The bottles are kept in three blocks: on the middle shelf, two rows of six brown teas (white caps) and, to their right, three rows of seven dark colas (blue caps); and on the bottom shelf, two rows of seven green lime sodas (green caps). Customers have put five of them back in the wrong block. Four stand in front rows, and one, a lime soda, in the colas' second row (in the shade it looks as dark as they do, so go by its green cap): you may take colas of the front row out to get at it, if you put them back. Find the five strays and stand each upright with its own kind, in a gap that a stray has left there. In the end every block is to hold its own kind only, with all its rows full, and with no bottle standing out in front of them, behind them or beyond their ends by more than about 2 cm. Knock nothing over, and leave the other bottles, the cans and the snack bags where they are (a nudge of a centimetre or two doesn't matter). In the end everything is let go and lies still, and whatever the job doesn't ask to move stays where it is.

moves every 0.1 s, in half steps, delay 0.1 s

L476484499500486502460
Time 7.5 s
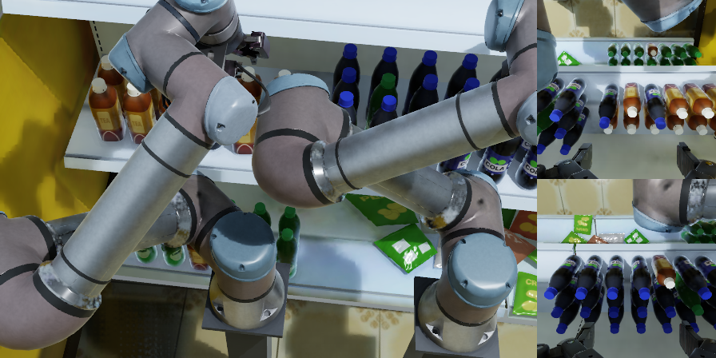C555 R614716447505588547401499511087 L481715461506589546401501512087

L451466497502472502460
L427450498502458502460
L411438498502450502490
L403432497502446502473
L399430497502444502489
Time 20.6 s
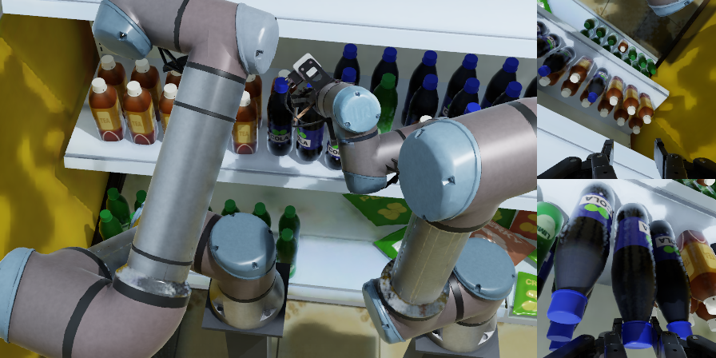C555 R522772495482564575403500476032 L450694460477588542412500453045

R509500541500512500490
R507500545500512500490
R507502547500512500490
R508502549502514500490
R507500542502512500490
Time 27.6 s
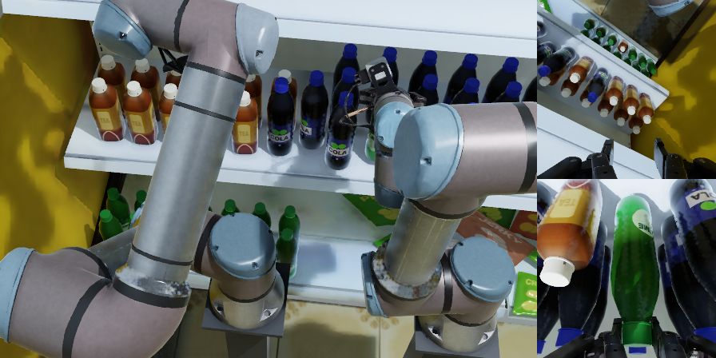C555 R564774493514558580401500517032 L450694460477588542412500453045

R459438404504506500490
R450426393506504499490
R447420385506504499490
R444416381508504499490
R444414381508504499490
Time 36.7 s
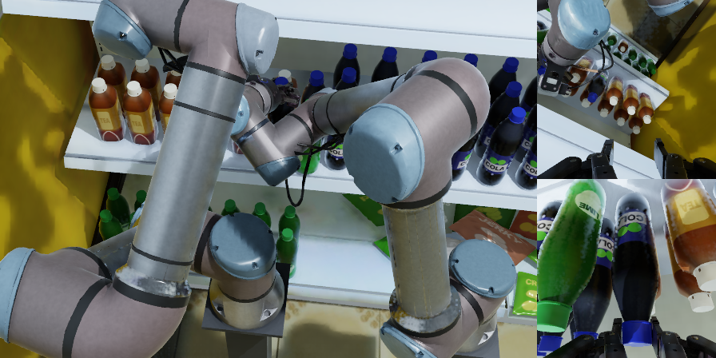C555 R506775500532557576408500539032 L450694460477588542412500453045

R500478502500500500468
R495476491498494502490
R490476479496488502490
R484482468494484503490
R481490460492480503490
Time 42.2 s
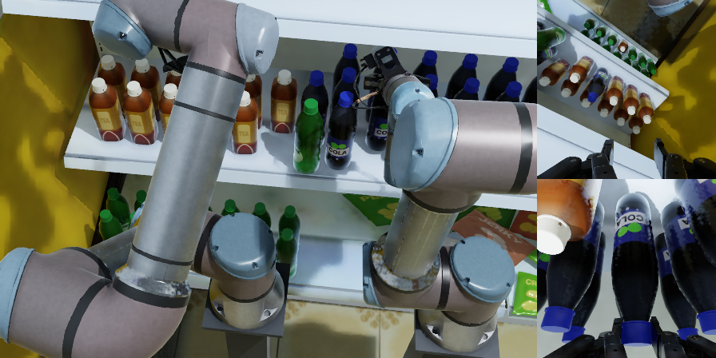C555 R565771504504559580400500506032 L450694460477588542412500453045

R500500504
hold
hold
R496508504504502500490
R493516509508504499490
R493516509508506499490
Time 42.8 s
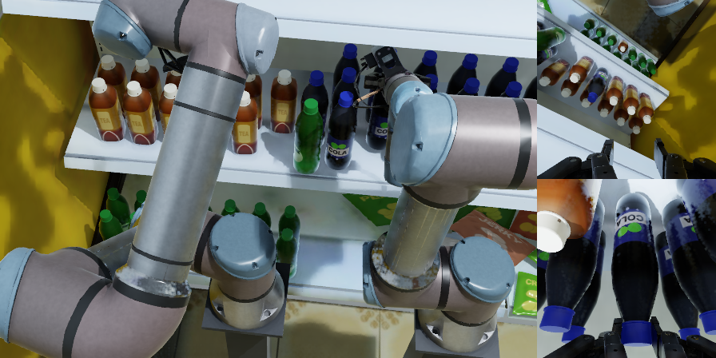C555 R565772505505559581400500506032 L450694460477588542412500453045

R494518505506504499490
R496514502
R498512500502502500523
R498508500500500500523
R498506498500500500523
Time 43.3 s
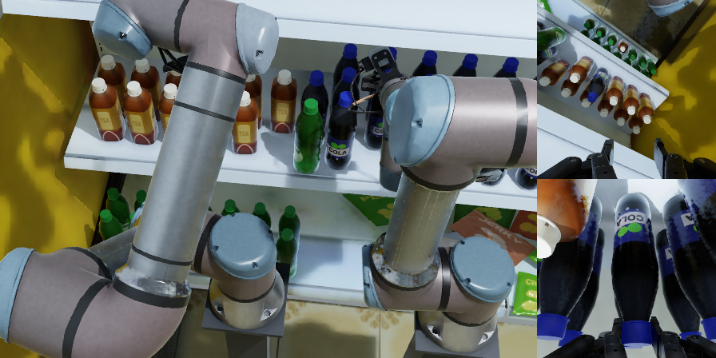C555 R565774505506556582400500508033 L450694460477588542412500453045

R498504498500500500523
R496482464500500500520
R494460430
R495460434
R496468446
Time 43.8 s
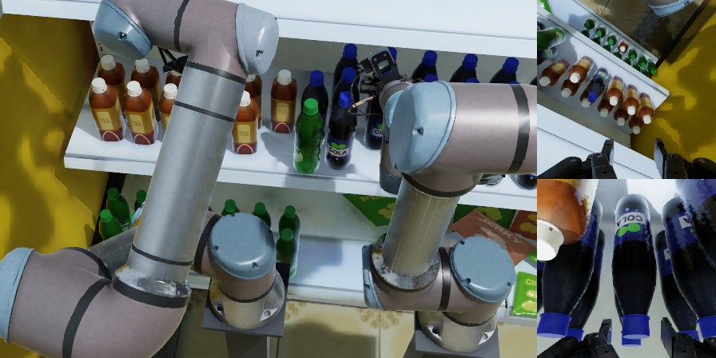C555 R564771501506556583400500508054 L450694460477588542412500453045

R498484466
R498494482
R499498490
R499500494
hold
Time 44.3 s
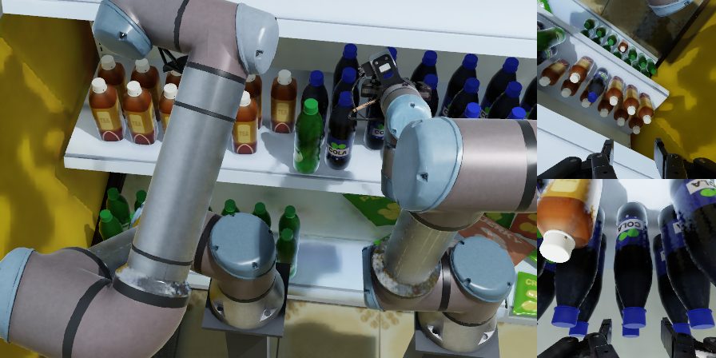C555 R564768497506556583400500508054 L450694460477588542412500453045

hold
hold
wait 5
R508506495496506502500
R527522475489520505500
R555540448479540510500
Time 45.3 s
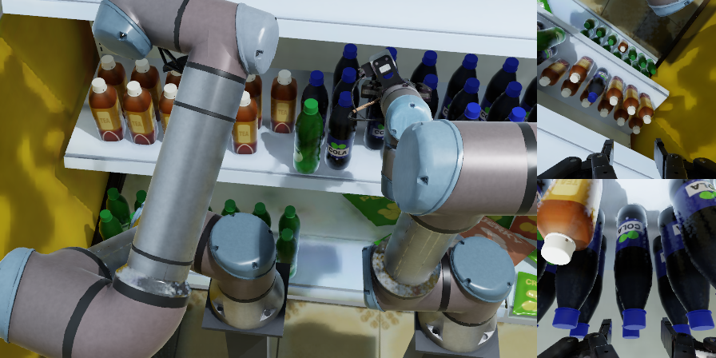C555 R564769496507557582400500509054 L450694460477588542412500453045

R581556416471560511500
R599562392467572512500
R602558386469574508500
R585544400476562503500
R560528427484542502500
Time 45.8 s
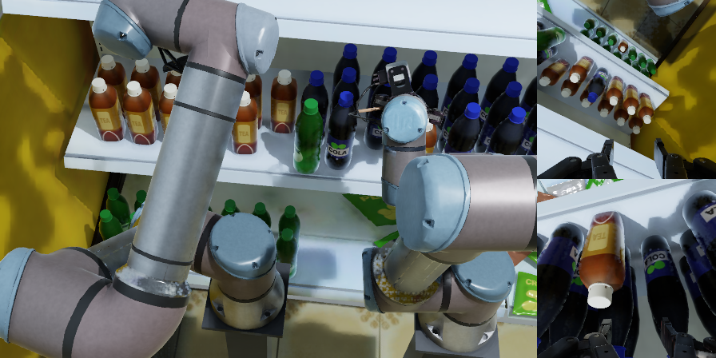C555 R577778483528570566409498540054 L450694460477588542412500453045

R535516456490526499500
R519508476496514500500
R509504489498506500500
R504502496
hold
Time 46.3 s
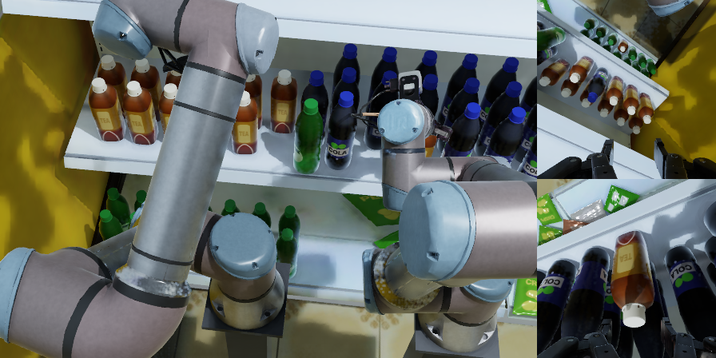C555 R581780477535572560414500550054 L450694460477588542412500453045

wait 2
R505508508
R508518513
R510526521
R510528521
R513532523
R513534523
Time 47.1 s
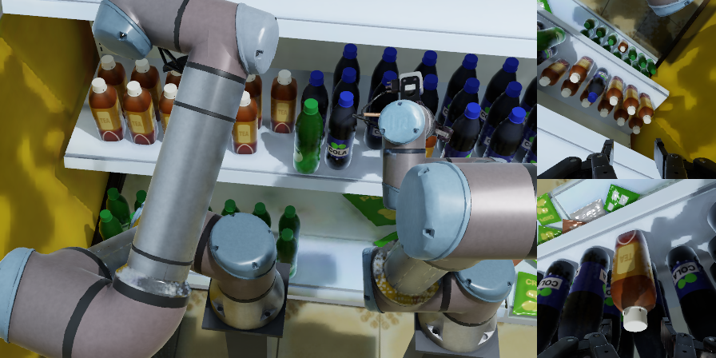C555 R583783480535572560414500550054 L450694460477588542412500453045

R513536525
R513532523
R510524521
R510514519
R508508515500500500460
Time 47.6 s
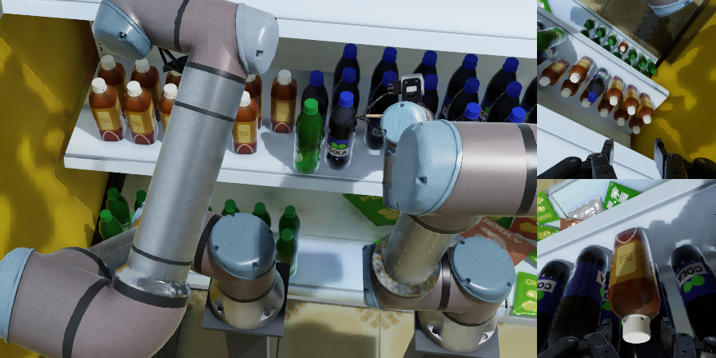C555 R585787483535572560414500550054 L450694460477588542412500453045

R505504511500500500460
R505500509500500500460
R503500508
R503498506500500500460
R502500504500500500464
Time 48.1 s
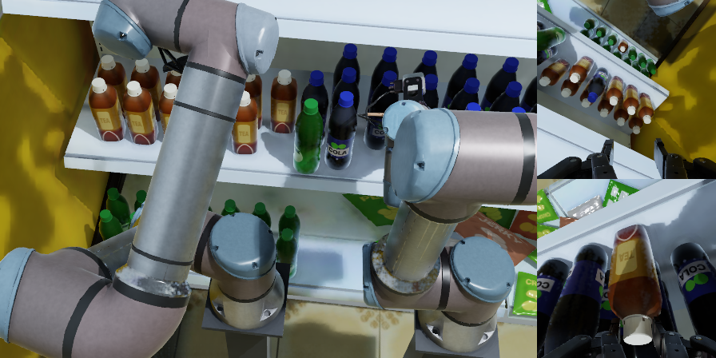C555 R585787484535572560414500551036 L450694460477588542412500453045

R500498504500500500464
R500498502500500500465
R500494502
R500492502
R500484500
R500474502
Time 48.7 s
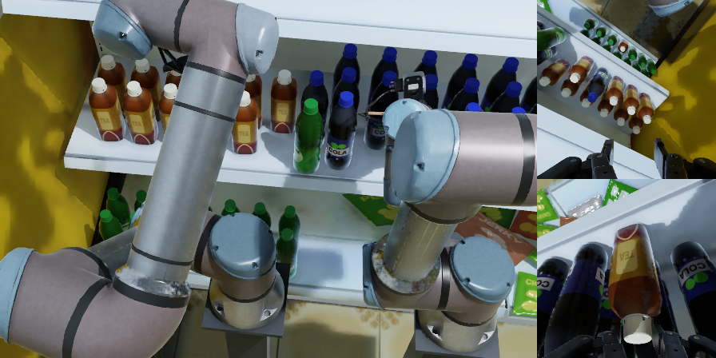C555 R585787484535572560414500551034 L450694460477588542412500453045

R493474493496502502490
R486478483492504505468
R479486474489506507469
R474490467485508508469
R472492465485508510490
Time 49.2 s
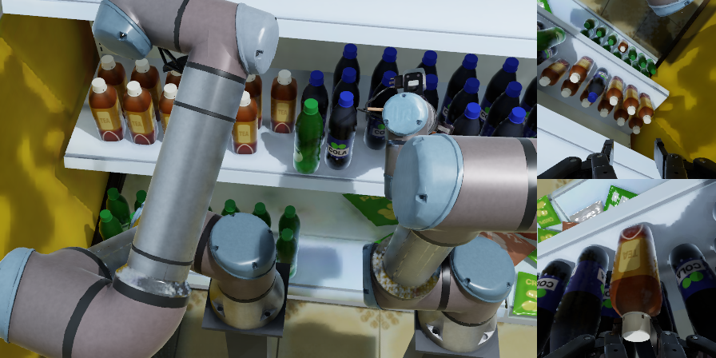C555 R584785482534575556415500552031 L450694460477588542412500453045

R445470454489506507490
R421446444494504503490
R398426435
R384410430502498498490
R407426446
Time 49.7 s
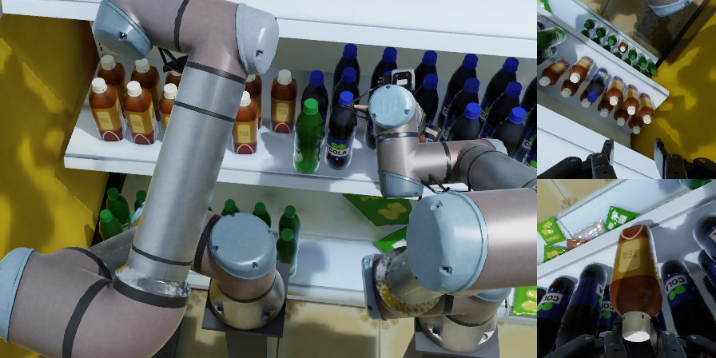C555 R573779474534579551416500554031 L450694460477588542412500453045

R435446463
R463466478
R483482490
R494490497
hold
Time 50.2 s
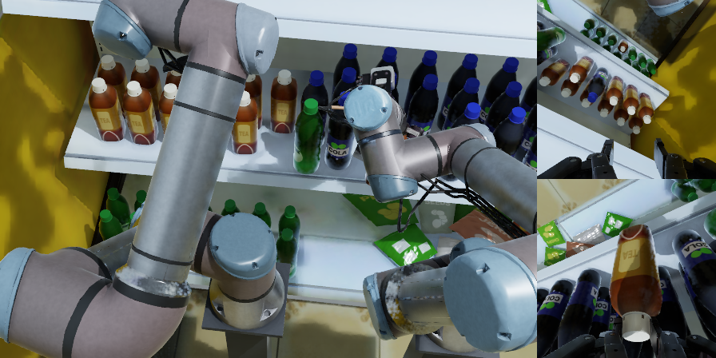C555 R565772469534578553415501553031 L450694460477588542412500453045

R502500504
R505502506
R505502506
R507504507
R507504507
R493504509
R457504513500496502490
R401506517498488502490
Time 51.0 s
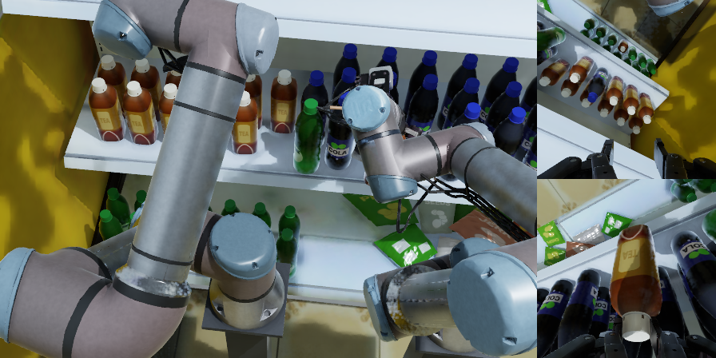C555 R563771469534578553415500553031 L450694460477588542412500453045

R339512516498480502490
R283520504496474502490
R245530486498470502490
R295528483498476502490
R293536467498476500490
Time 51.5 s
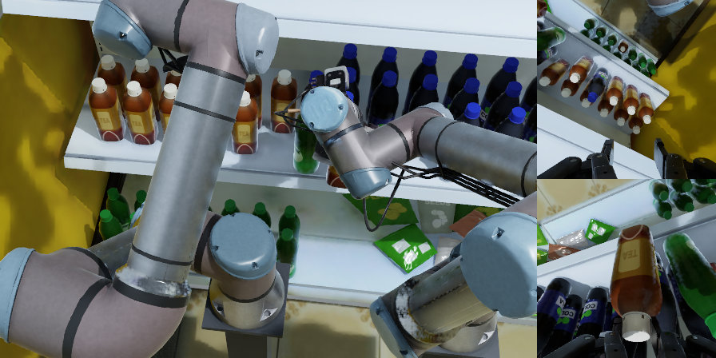C555 R535773469526579556410500543031 L450694460477588542412500453045

R314538458500480500490
R344536459500482500490
R392528470500488500490
R436522483500492500490
R469514495
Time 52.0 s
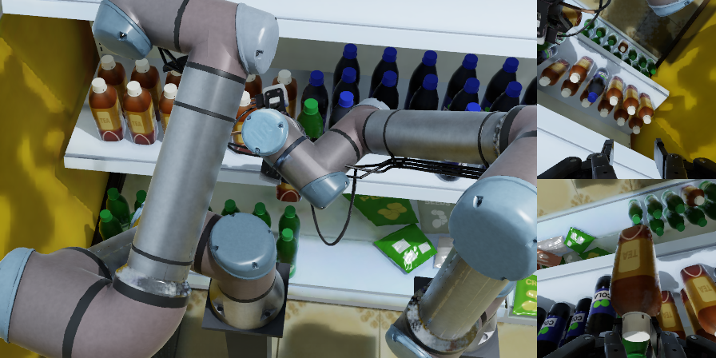C555 R511777462521579558406500534031 L450694460477588542412500453045

R488512503
R497508508
R501508510
R503508510
R505508509
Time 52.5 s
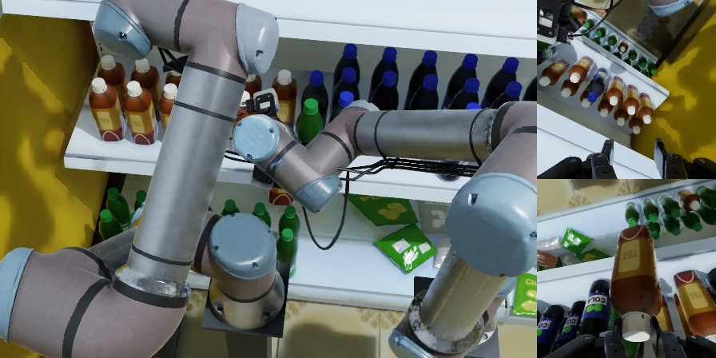C555 R509777461520579558406500533031 L450694460477588542412500453045

R505508509
R492510539500506500490
R465520604500518500490
R442534669500528500490
R438542686500532500490
R454538650500526500490
R473532604500516500490
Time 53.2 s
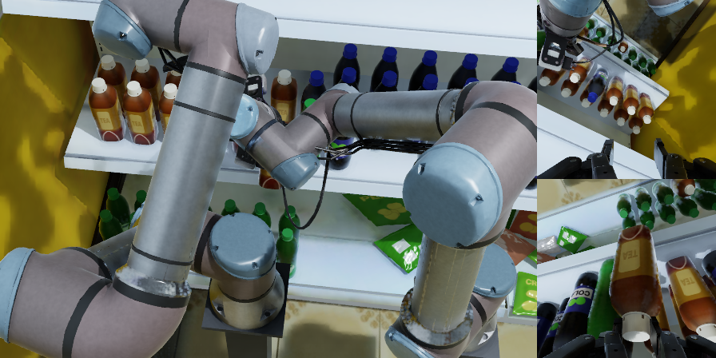C555 R502780479527579556410500543031 L450694460477588542412500453045

R489522562500510500490
R498514534
R502510520
R506506513
R505506509
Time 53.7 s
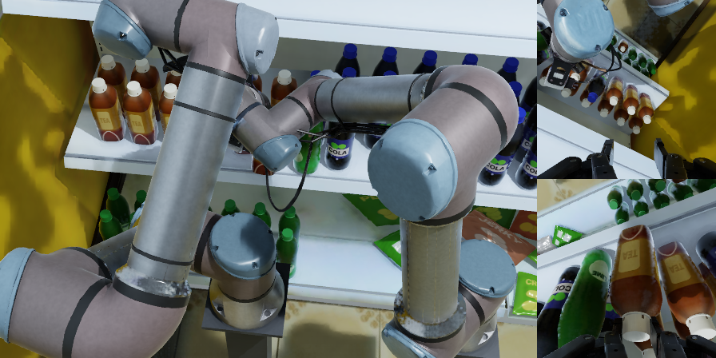C555 R500782485529578555411500546031 L450694460477588542412500453045

R507506509
R507506507
R510506519502502498490
R513508531504506498490
R517510542506508497490
R520510550506510497490
R520510550506512497490
R520510552506512495490
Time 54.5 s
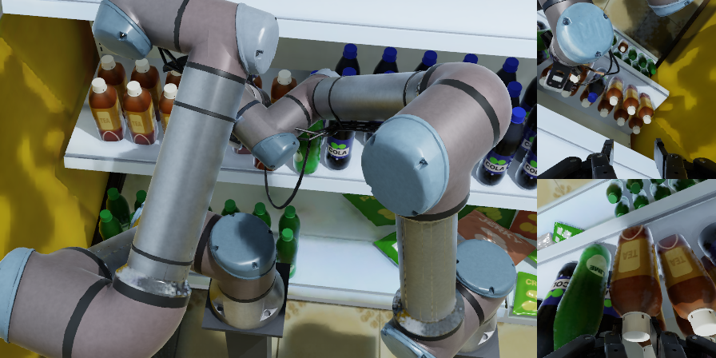C555 R501783490532576556413500550031 L450694460477588542412500453045

R522510554508512495490
R522510554508512495490
R522512554508512495490
R522510552508512495490
R519516542506510497490
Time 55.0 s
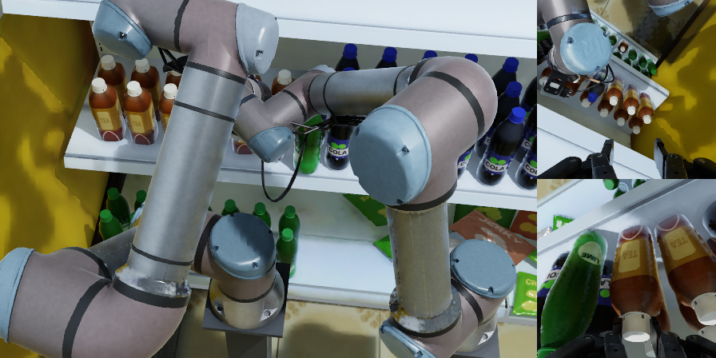C555 R503784496537573557416500554031 L450694460477588542412500453045

R515520530504506498490
R512522521
R510522515
R507518511500502500523
R509516509498502500523
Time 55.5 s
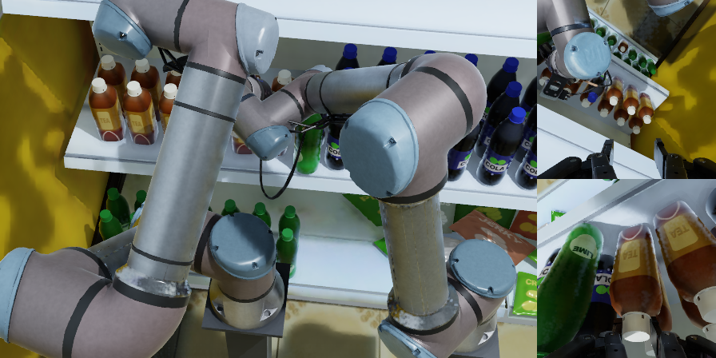C555 R504786499539572557417500556031 L450694460477588542412500453045

R509512507498502500523
R509510505498500500523
R487488477498500500520
R470466451498500500505
R433442445506494497500
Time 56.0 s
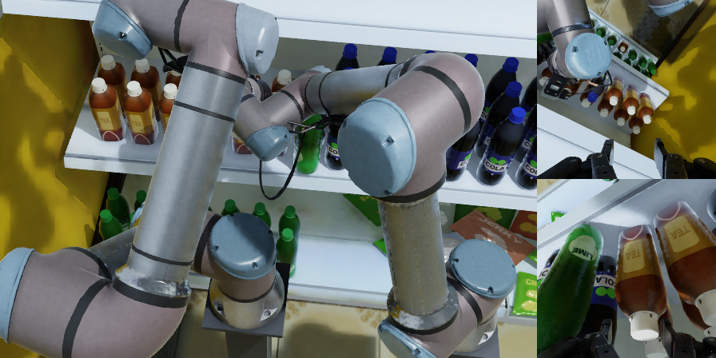C555 R503785497539572557417500556054 L450694460477588542412500453045

R404422448511488493500
R381414459519482490500
R365410467523476487500
R395434478517480490500
R428458488511486493500
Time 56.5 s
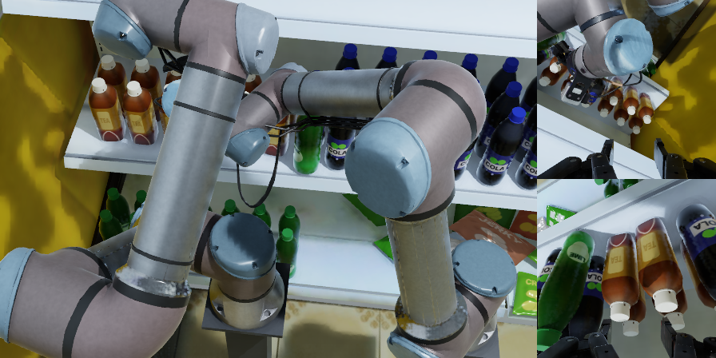C555 R486772490537565566413499549054 L450694460477588542412500453045

R461480496506492495500
R484494502
R496502504
R503506506
R505508508
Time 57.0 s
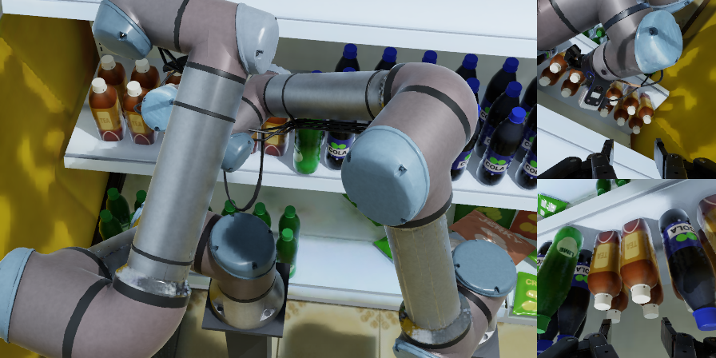C555 R481769488536563569411500546054 L450694460477588542412500453045

R505508506
R505506506
R504504504
R504504502
R502504502
R502504500
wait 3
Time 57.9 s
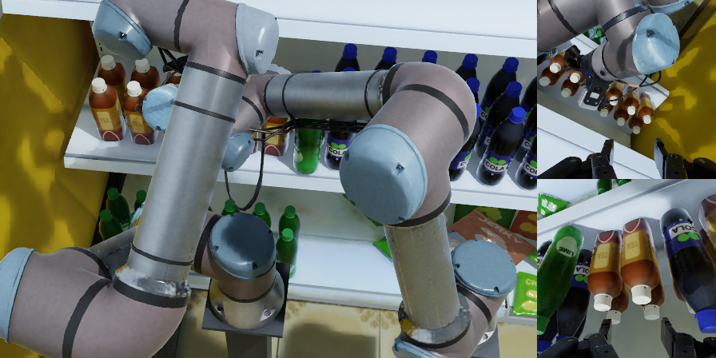C555 R482770489536563569411500546054 L450694460477588542412500453045

R473498513506498497500
R413492536519490492500
R355486550531484487500
R341486550534482484500
R371490537527486487500
R414494522519490492500
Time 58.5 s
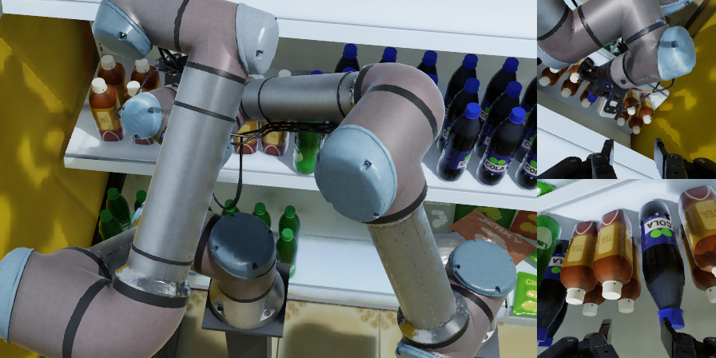C555 R466769495535553578409500541054 L450694460477588542412500453045

R453498511511494495500
R476498505506496497500
R488498501
R494498501
R496498500
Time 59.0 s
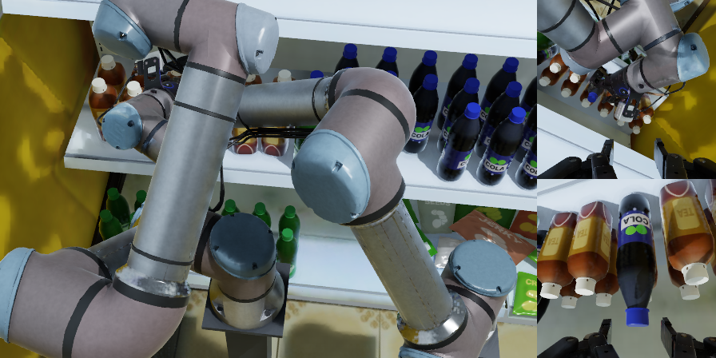C555 R460769496534548581408500538054 L450694460477588542412500453045

R496498500
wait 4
R503504508
R506512517
R509520527
R511522527
R513526529
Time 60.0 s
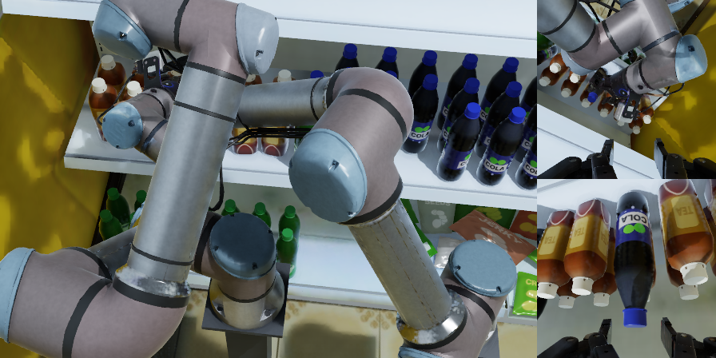C555 R461770499533548581407500538054 L450694460477588542412500453045

R513528531
R514530535
R513526531
R513520527
R511514523
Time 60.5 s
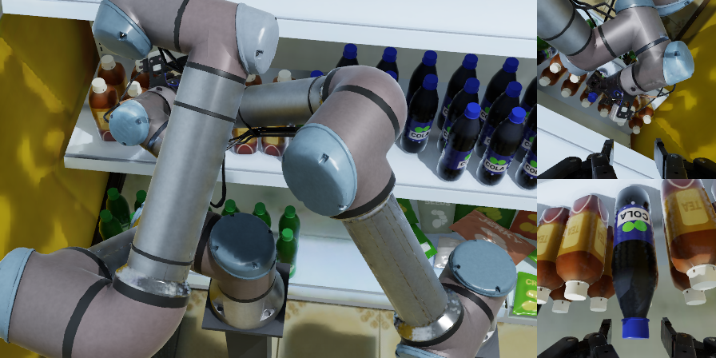C555 R462774503533548581407500538054 L450694460477588542412500453045

R508508515500502500460
R507506511500502500460
R505504508500500500460
R503502506
R503500506500500500460
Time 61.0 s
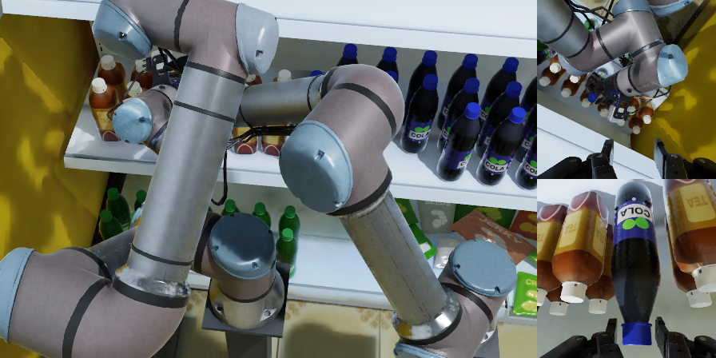C555 R463775505534548581408500538032 L450694460477588542412500453045

R502500504500500500468
R502490504500500500468
R502478504500500500468
R503476490496498502490
R502476478492496503490
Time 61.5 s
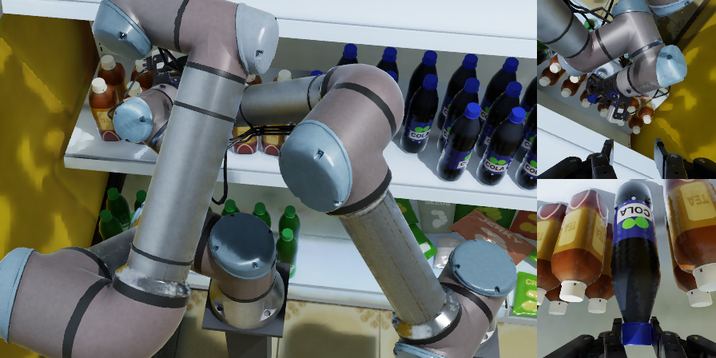C555 R463774505534548581407501538032 L450694460477588542412500453045

R500476466491492505490
R500486462489492505490
R514470444492490503490
R526454427496490502490
R538438411500490502490
